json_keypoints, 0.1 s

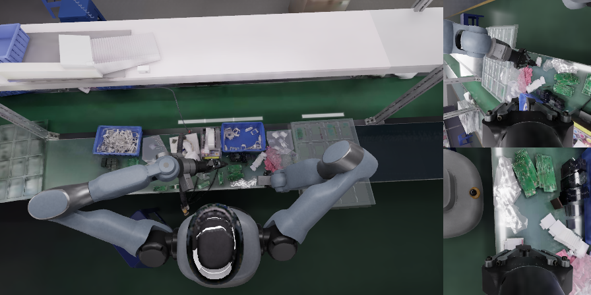R 287 -259 19, 22 9 -97, 97 -4 22, 1. L 308 -42 296, 18 -75 -64, -15 63 -77, 16. Camera 66 -18 1287, 31 -1 -95, -5 -100 0
{"right": {"points": [260.3, -269.7, 135.7, 276.9, -258.6, 16.9, 297.4, -259.5, 21.5]}, "left": {"points": [286.5, 47.4, 372.9, 305.3, -30.9, 282.1, 310.6, -53.2, 309.4]}}

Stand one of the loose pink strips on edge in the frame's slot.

{"right": {"points": [260.4, -269.7, 134.0, 277.7, -258.6, 15.3, 297.2, -259.5, 19.8]}, "left": {"points": [286.8, 47.5, 372.8, 305.4, -30.6, 281.7, 310.9, -53.3, 309.6]}}
